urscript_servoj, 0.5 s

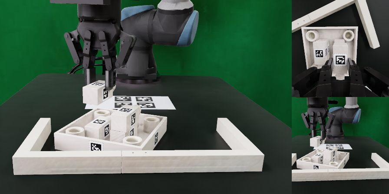R joints -205 -75 113 -127 -90 -1, 528 -96 118, 0 0 -100, -40 -92 0, 28. Camera 1080 -62 239, -96 9 -27, 8 100 4
servoj([-3.5749, -1.3153, 1.9645, -2.2185, -1.5702, -0.0257])
rq_move(170)

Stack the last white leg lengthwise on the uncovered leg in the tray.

servoj([-3.5720, -1.2939, 1.9833, -2.2584, -1.5701, -0.0318])
rq_move(255)
